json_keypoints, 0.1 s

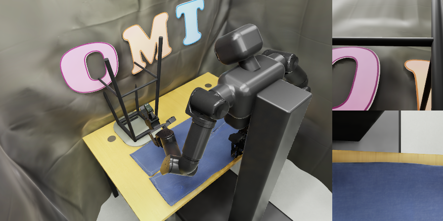R 31 -47 29, 0 40 -91, 100 0 0, 12. L 447 273 336, 71 0 71, 71 0 -71, 69. Camera -491 762 1208, 62 -42 -66, -61 -79 -7
{"right": {"points": [30.3, -95.7, 138.7, 14.8, -47.1, 28.9, 46.7, -47.1, 29.1]}, "left": {"points": [362.3, 272.7, 251.5, 478.7, 272.8, 304.9, 415.4, 272.4, 368.1]}}

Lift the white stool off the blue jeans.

{"right": {"points": [28.4, -96.6, 139.5, 4.0, -48.1, 29.9, 51.0, -47.7, 29.7]}, "left": {"points": [362.4, 272.6, 251.3, 478.8, 272.7, 304.8, 415.3, 272.4, 367.9]}}
